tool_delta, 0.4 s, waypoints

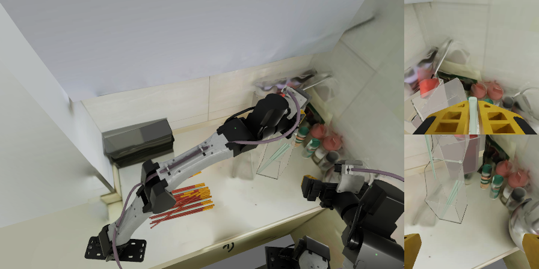R 353 595 253, 5 54 84, 100 1 -6, 94. L 289 522 442, 80 22 55, 57 -3 -82, 6. Camera 875, 0 83 56, 100 0 0

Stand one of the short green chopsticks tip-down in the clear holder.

R500500500 L482506523501501498494
